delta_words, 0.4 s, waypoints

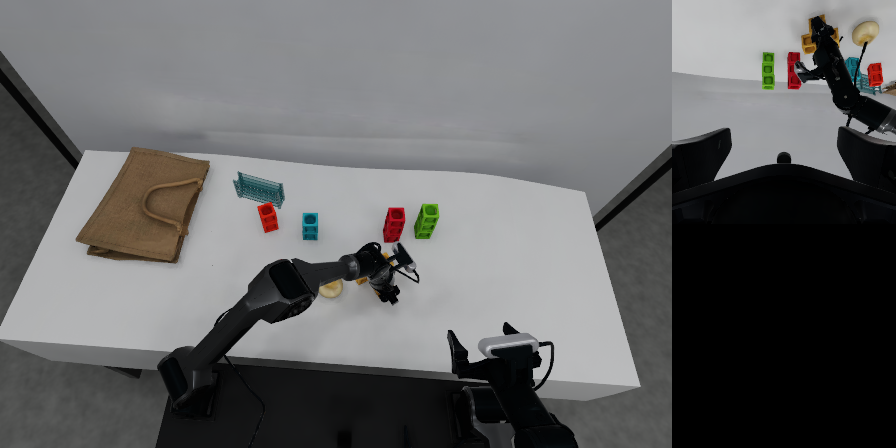R 281 758 207, -12 49 86, -99 -1 -14, 100. L 152 1074 427, 24 96 13, -48 0 88, 53. Camera 1101, 1 86 50, 100 -2 0

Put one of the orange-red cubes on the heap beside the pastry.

R right 0 L left 2 up 24 tipaway 0 close 1
